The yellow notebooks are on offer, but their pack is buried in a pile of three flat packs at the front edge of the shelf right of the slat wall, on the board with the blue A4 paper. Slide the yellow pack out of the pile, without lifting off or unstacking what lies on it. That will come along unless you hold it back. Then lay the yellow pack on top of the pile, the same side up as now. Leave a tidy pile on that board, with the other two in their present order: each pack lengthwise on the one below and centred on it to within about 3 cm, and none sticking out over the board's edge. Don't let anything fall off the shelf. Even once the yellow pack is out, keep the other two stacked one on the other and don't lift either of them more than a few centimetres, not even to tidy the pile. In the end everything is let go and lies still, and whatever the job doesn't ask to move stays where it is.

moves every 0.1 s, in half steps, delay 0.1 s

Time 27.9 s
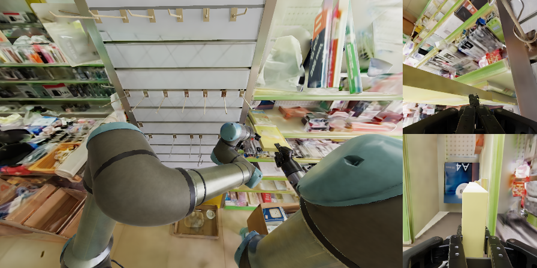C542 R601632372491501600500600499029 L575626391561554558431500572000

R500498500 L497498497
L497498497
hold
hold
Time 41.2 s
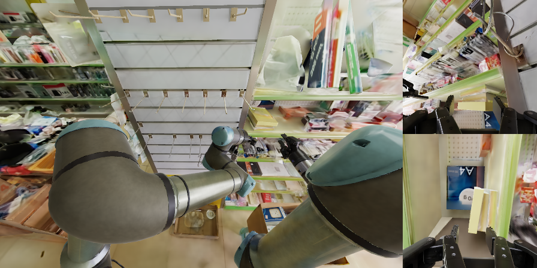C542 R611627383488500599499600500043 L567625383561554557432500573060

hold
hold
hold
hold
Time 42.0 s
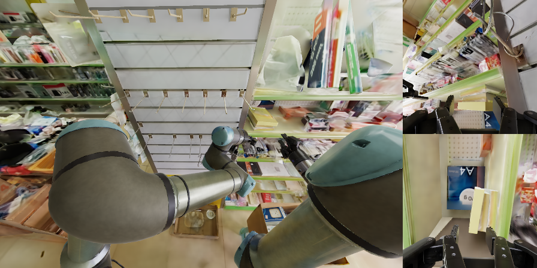C542 R611626383488500599499600500043 L567625383561554557432500573060

hold
hold
hold
hold
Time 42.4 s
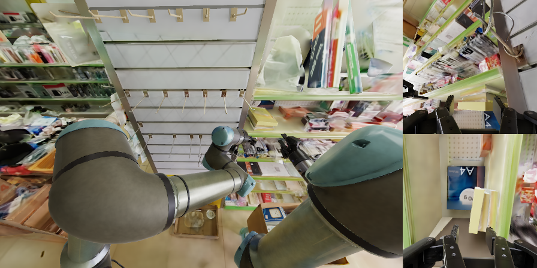C542 R611626383488500599499600500043 L567625383561554557432500573060

done
